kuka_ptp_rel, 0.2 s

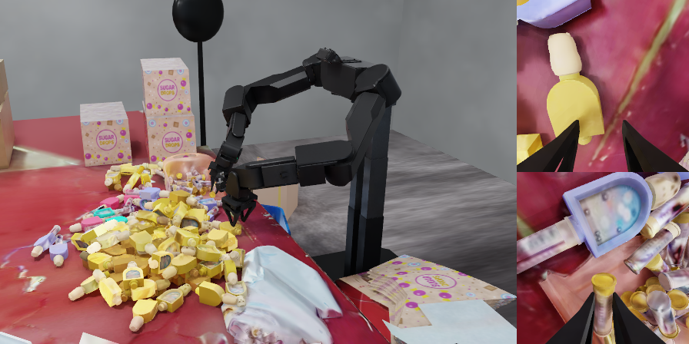R joints -68 15 100 -77 -51 -8 73, 507 -49 41, 34 -16 -93, 84 -38 38, 17. L joints 55 -35 -65 62 59 -42 -71, 508 230 39, 3 -16 -99, -91 -42 4, 42. Camera 995 1745 787, -32 -88 -34, -94 35 0

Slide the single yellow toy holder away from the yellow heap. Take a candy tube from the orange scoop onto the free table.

R: PTP_REL {A1 -1.16, A2 0.06, A3 0.91, A4 -1.53, A5 -1.60, A6 -1.49, A7 0.66}
R: GRIP(8.7)
L: PTP_REL {A1 0.09, A2 -0.40, A3 -0.12, A4 0.59, A5 0.65, A6 2.25, A7 -0.16}
L: GRIP(57.4)
